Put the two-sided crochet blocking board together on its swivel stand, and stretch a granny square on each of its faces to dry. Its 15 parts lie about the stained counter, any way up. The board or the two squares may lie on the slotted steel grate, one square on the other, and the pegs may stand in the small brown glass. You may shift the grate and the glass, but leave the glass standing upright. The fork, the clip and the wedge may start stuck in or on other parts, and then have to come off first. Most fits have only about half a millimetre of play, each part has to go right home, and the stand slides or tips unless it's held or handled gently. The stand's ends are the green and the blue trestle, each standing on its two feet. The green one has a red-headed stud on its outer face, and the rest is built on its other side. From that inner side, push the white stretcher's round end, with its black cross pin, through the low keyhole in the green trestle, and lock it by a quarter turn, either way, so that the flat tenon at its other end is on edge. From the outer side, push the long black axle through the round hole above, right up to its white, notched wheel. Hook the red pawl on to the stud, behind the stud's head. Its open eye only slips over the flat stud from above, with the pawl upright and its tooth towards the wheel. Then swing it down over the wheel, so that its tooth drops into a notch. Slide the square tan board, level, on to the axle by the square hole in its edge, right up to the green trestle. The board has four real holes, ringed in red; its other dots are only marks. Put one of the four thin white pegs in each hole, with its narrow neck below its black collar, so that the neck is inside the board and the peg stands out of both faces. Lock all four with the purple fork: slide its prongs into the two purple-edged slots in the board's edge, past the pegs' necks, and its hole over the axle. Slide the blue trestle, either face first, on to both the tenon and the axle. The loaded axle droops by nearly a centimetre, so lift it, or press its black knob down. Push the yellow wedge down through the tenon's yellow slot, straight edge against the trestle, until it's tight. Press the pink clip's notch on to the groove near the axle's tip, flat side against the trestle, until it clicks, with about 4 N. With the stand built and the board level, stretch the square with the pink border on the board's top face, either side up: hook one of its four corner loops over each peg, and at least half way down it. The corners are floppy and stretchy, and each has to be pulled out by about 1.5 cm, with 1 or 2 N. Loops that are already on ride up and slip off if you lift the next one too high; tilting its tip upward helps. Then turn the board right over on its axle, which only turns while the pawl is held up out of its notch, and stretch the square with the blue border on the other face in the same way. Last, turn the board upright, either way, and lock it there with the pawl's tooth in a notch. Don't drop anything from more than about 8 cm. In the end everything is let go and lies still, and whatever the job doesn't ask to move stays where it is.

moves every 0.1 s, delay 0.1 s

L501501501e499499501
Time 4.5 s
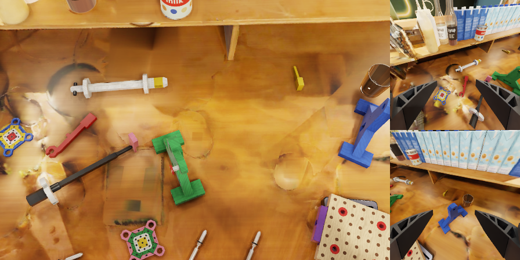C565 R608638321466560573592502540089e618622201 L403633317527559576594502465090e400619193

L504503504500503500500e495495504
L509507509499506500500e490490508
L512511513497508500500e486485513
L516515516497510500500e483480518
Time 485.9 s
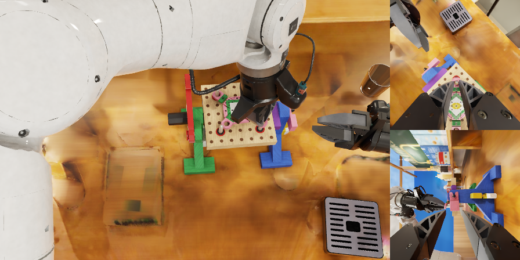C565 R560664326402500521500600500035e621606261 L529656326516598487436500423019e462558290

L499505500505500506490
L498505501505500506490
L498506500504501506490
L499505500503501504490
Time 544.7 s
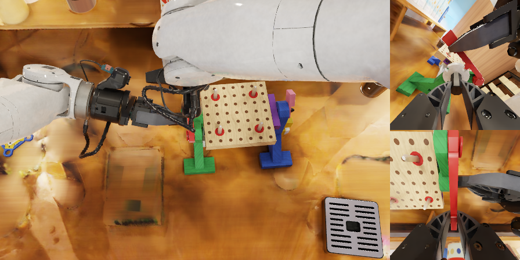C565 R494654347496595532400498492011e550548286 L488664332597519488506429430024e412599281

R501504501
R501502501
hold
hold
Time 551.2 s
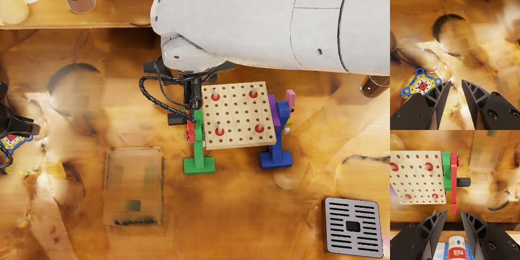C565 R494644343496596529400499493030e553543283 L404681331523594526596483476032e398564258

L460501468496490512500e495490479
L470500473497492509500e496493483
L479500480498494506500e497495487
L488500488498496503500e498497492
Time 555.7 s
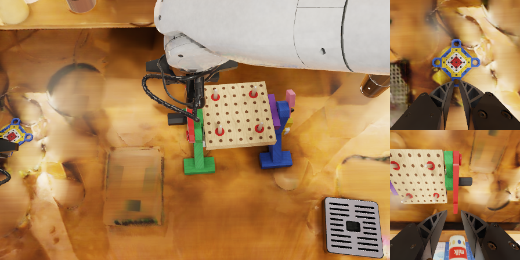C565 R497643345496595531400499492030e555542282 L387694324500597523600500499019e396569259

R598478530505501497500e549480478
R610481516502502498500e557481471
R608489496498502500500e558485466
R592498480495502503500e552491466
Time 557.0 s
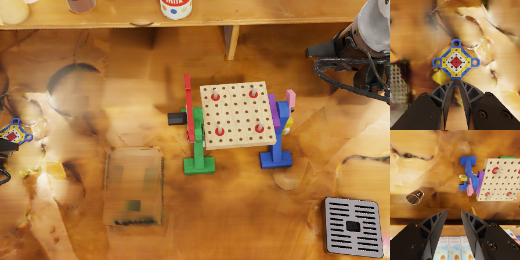C565 R559637346496596529400498492030e588534263 L386694324500597522600500499019e396569258

L500476503
L500490503
hold
L501500498
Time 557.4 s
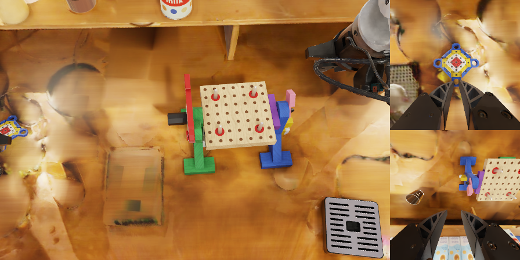C565 R559637346496596529400498492030e588534263 L386687325500597523600500499019e396565255

hold
hold
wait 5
L505496506e502498503
L520484521502503500490e508492508
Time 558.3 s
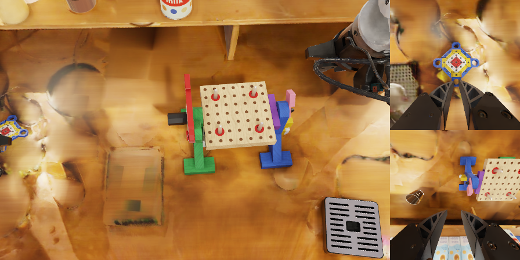C565 R559637346496596529400498492030e588534263 L387687324500597523600500499019e396564256

L543467542506507499490e516482515
L567452556508510499490e525474520
L589442559508513499490e534469524
L610440551507517499490e543466525
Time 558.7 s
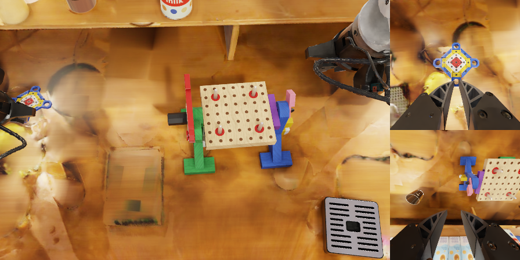C565 R559637346496596529400498492030e588534263 L407673341504595530600499490019e404557261

L626442535505519499490e550464523
L636449514502521500490e556465520
L636461492500522501490e560468515
L628474471498522502490e562472510
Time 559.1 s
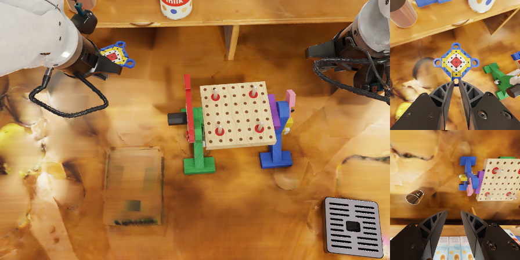C565 R559637346496596529400498492030e588534263 L457651351514594532594498465019e423544269

L611488455496520504490e560478505
L592497447495518506490e554483502
L570504447494515506490e546489500
L548506456495512505490e535493498
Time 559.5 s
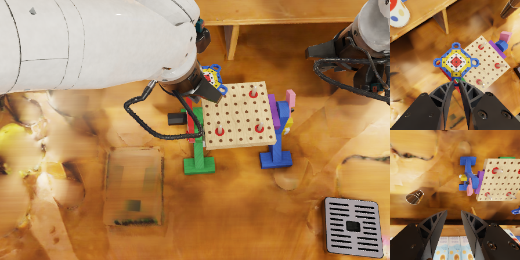C565 R559637346496596529400498492030e588534263 L499647333516596522582499443019e445536272

L526505473498507503490e522496498
L511502489499503501490e509498499
L503501498
hold
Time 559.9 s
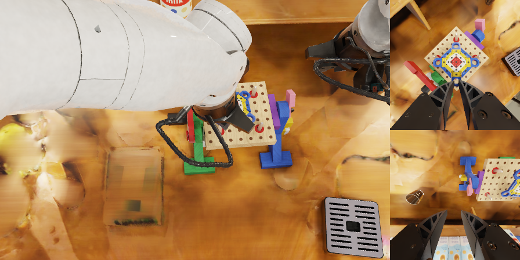C565 R559637346496596529400498492030e588534263 L508648323515598517577500436019e453534271

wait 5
L501502500
L501504500
L500505499
L499504499
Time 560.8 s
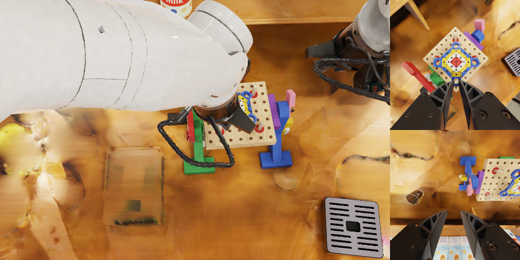C565 R559637346496596529400498492030e588534263 L509649324515597517576499436019e453534272

L498505499
L498506499
L498507499
L498505499
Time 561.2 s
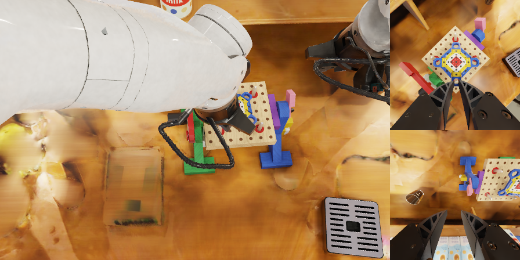C565 R559637346496596529400498492030e588534263 L509651324515597517576499436019e454535272

L498505499
L498505499
L498506499
L498506499e496505505
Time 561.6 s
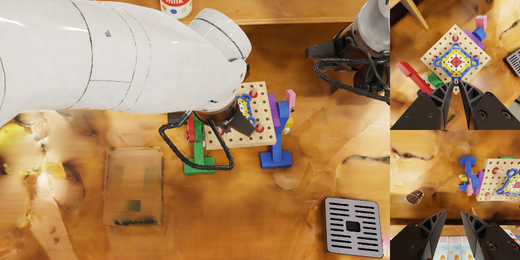C565 R559637346496596529400498492030e588534263 L509652324515597517576499436019e454536273

L498506499e495505506
L500505498
L500505498
L499506499
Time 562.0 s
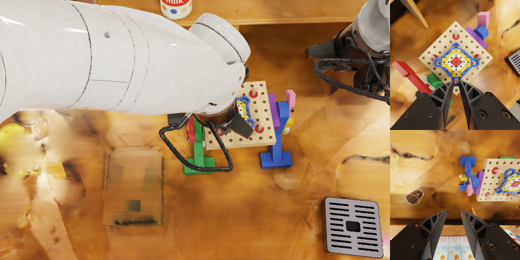C565 R559637346496596529400498492030e588534263 L509654324515597517577499436019e453537275

L499507499
L499505499
L499504500
L498505500
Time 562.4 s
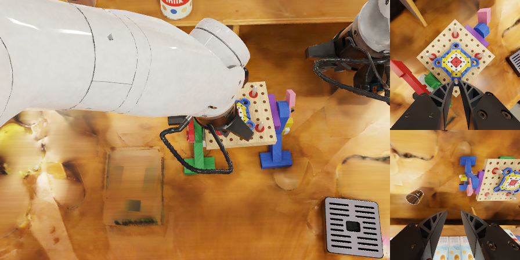C565 R559637346496596529400498492030e588534263 L509656323515597517576499436019e453538276

L498506500
L499505499
L499505499e496505505
L498505500e495506505
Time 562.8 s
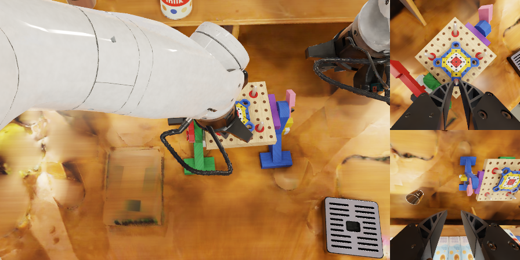C565 R559637346496596529400498492030e588534263 L509658323515597517576500436019e453539277

L499506499
L500504499
L499502500
hold
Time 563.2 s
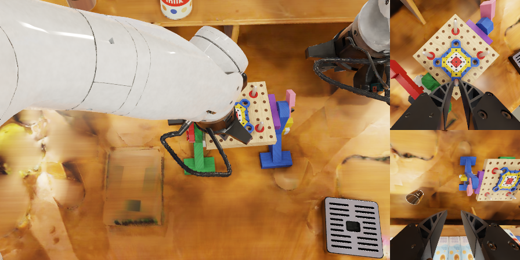C565 R559637346496596529400498492030e588534263 L509659323515597517576499436019e452540278

hold
hold
L499500500501500501514
L499500500501500501513
L500500499500500500511
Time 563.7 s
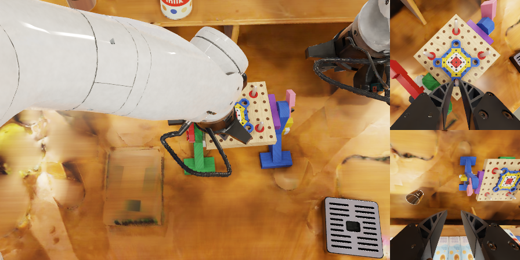C565 R559637346496596529400498492030e588534263 L509660324514597517576500436025e452540278

hold
hold
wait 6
R506498502e500499499
R520493504e499496494
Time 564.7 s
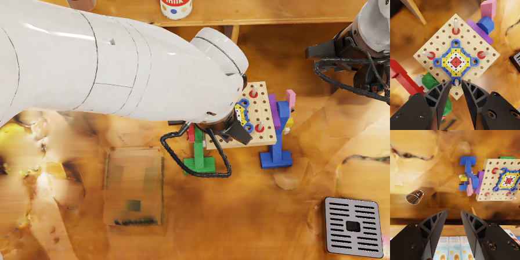C565 R559637346496596529400498492030e588534263 L509660323515597517576500436031e453540278

R538487506e498493489
R548483505e498491485
R548483501e498492486
R535487499e498494489
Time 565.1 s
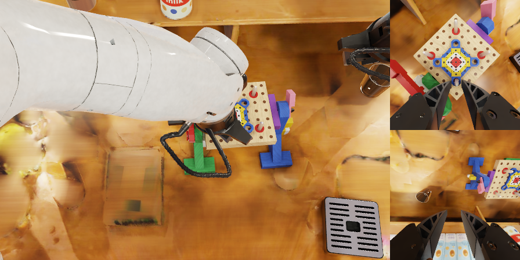C565 R573632347495596529400498491030e587532258 L509660323515597517576500436031e453540278

R517493499e499497495
R505498500
hold
hold
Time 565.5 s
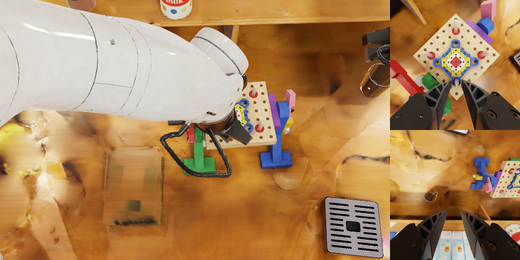C565 R579629346496596529400498492030e587530256 L509660323515597517576500436031e452540278

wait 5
L500486500
L500472500
L511474513
L519484523
L519493522
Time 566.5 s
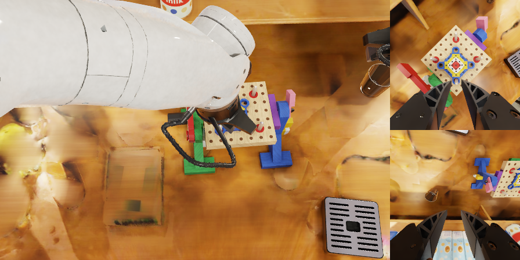C565 R579629346496596529400498492030e587530256 L511651326514597517577500436031e453538276

L516499517
L514501515
L512502513
L510502510
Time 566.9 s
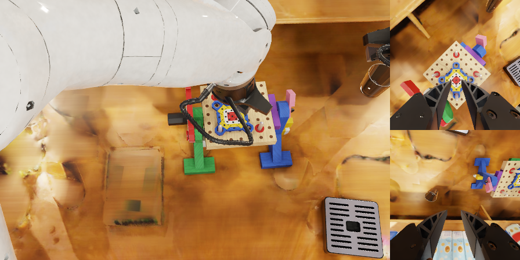C565 R579629346496596529400498492030e587530256 L517650333515597518577500436031e458541279

L508502508
L507502507
L506502506
L505501504
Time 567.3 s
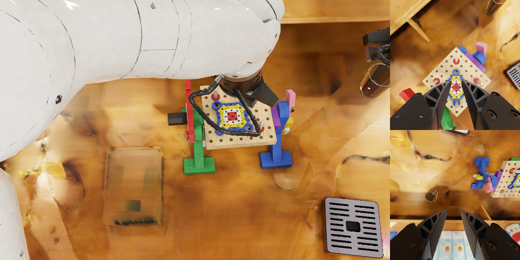C565 R579629346496596529400498492030e587530256 L520651336515597517577500436031e460543280

L504501504
L504501504
L504501504
L504501503
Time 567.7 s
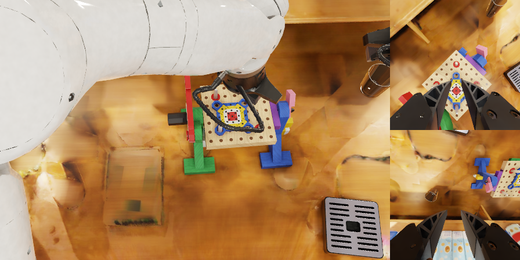C565 R579629346496596529400498492030e587530256 L521651338515597517577500436031e462544281

L502501501
hold
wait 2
L501508501500501501500
L501515501
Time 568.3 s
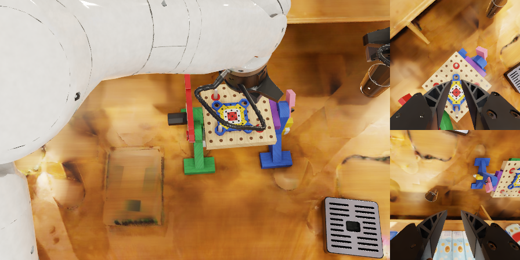C565 R579629346496596529400498492030e587530256 L522651339514597518576500436031e462545282

L501516501
L500513501
L500510502500501501500
L499508501
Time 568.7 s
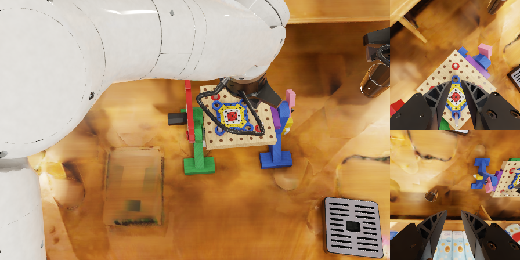C565 R579629346496596529400498492030e587530256 L522657339514598517576500435031e464548284

L500506501
L500505501
L500506501
L499504501
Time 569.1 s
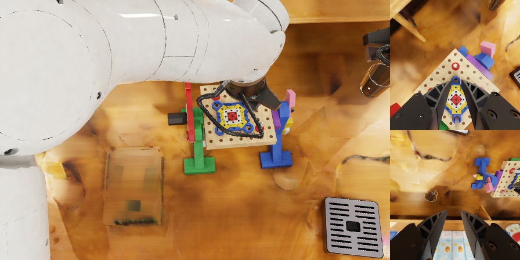C565 R579629346496596529400498492030e587530256 L522659339514598517575501434031e464549284

L499504501
L499505501
L499505501
L499503501
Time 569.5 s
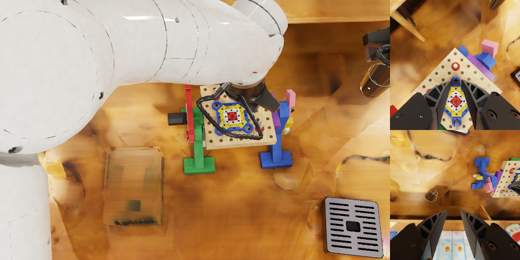C565 R579629346496596529400498492030e587530256 L522661339514598517575501434031e464550285

hold
L499500502
L499500502
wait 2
L500500501500500500469
L500500501500500500469
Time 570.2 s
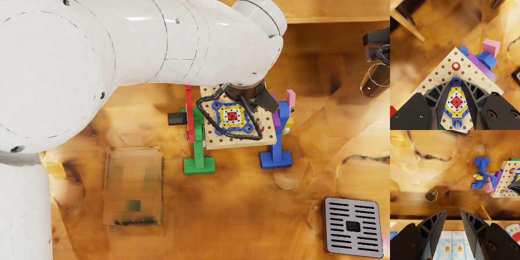C565 R579629346496596529400498492030e587530256 L522661339514598517575501434025e464550285

L500500500500500500482
L500500500500500500482
L500500500500500500482
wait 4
L501496501505500496490
L502493503509500492490
L501491501510499491490
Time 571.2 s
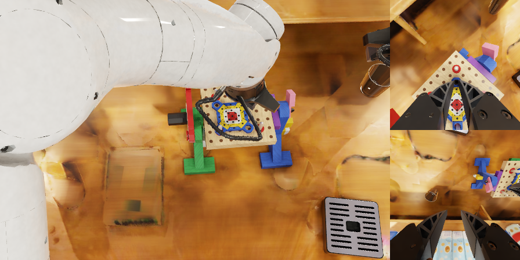C565 R579629346496596529400498492030e587530256 L523660340518596522576501434019e463549285

L502489502511499490490
L502489501510500490490
L502490501510499491490
L501490502511499491490
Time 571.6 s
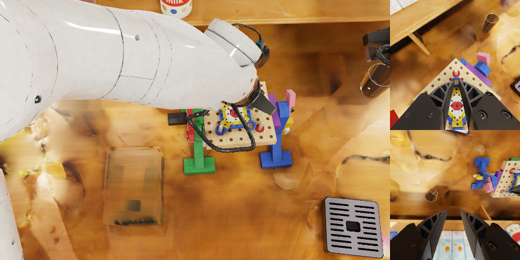C565 R579629346496596529400498492030e587530256 L524656342531588537576500435019e455546283

L501491501510500490490
L502495502504500496490
L502499503498499501490
L506497506497500502490
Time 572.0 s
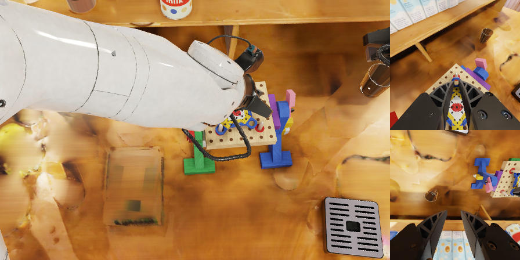C565 R579629346496596529400498492030e587530256 L525654342537581545577500436019e451545282

L506498505498500502490
L506498505498500501490
L505499504498500501490
L505498505498500502490
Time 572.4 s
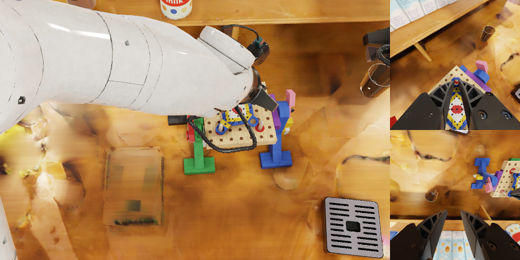C565 R579629346496596529400498492030e587530256 L526654344535584542577500436019e454546283

L505498504
L505498503
L503499501
L502499500
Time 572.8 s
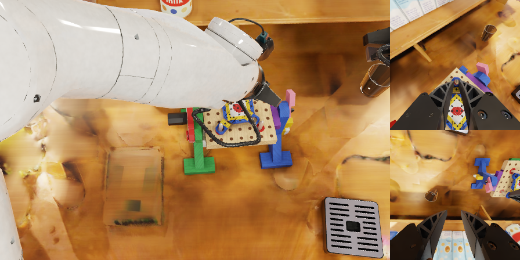C565 R579629346496596529400498492030e587530256 L527654345533585540577501436019e456546283

L502498500
L502498500
L502498500
L501498500
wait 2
L501502500496500502490
L501504500494500504490
L502503502496500504490
L502504501495500504490
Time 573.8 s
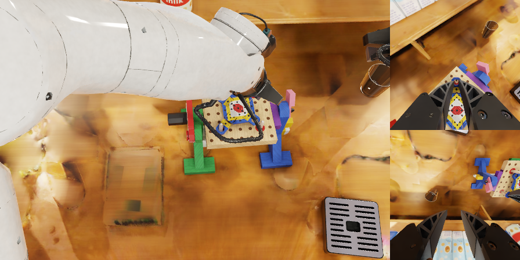C565 R579629346496596529400498492030e587530256 L527655345530589536577500436019e458547284

L502505501494500504490
L502505501495500504490
L501506500495500504490
L501506500495500504490
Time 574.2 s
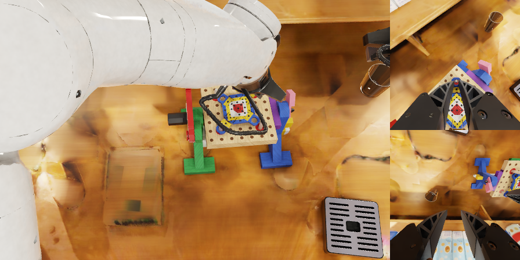C565 R579629346496596529400498492030e587530256 L527656345524593529577500436019e461549285

L501507500495500505490
L501506499496500504490
L500506499496500503490
L500507499495500503490
